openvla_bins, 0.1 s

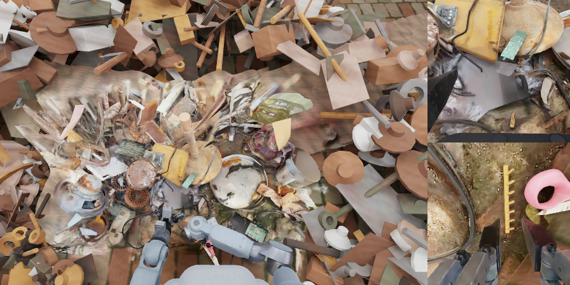R -67 509 1423, 0 48 88, 45 79 -43, 23. L -199 308 1331, 12 -46 88, 99 10 -8, 101. Camera 1551, 0 -47 -88

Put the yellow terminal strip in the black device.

128 131 132 128 128 128 60 128 128 128 128 128 128 255
